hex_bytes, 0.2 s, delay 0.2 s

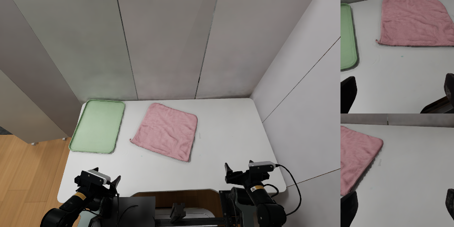R 303 724 224, -7 54 84, 99 -3 10, 100. L -236 728 182, 31 61 73, 94 -7 -34, 100. Camera 981, 2 84 55, 100 -2 0

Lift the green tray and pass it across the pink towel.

8008008008008008000008A57078948EA693741383
